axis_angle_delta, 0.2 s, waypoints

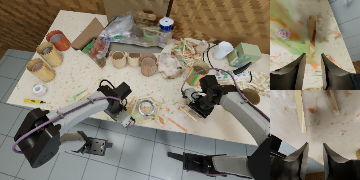R 248 -280 53, 0 -1 -100, 83 -56 0, 29. L 203 213 42, -4 2 -100, -86 51 4, 29. Camera 38 53 747, 39 6 -92, 15 -99 0

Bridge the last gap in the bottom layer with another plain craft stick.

right position: 0.0 0.0 0.0; rotation: -0.33 0.84 0.44 0.3; gripper: 3.0
left position: 0.2 0.1 -2.0; rotation: -0.46 -0.87 -0.16 1.9; gripper: 3.0
